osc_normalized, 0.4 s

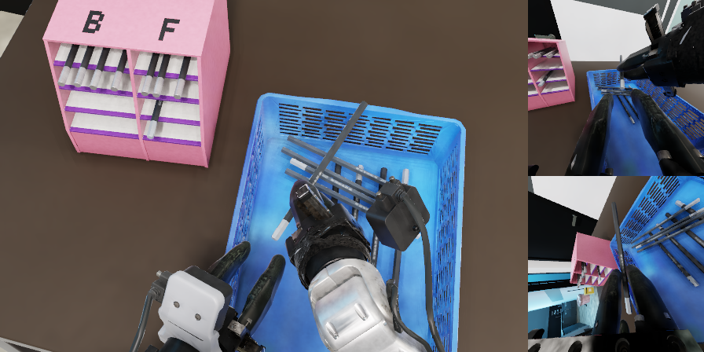R 350 41 151, 75 40 -53, -15 -67 -73, 7. L 274 69 146, 96 -24 -15, -21 -96 16, 23. Camera 77 0 730, 43 14 -89, 30 -95 0

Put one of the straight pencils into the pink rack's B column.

[0.000, 0.000, 0.002, 0.000, 0.000, 0.000, 1.00, -0.002, -0.003, -0.001, 0.000, 0.000, 0.000, 0.33]
